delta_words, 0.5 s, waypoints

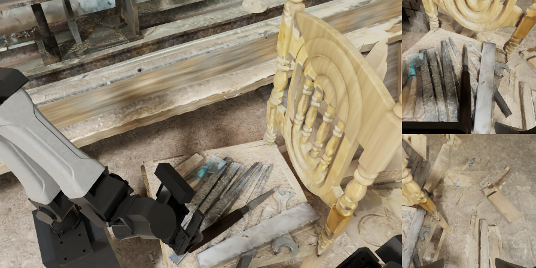R 208 502 110, 68 64 37, 48 0 -88, 74. L -28 717 354, 69 58 43, 59 -11 -80, 74. Camera 846, 0 75 66, 100 0 0

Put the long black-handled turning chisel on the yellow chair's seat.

done
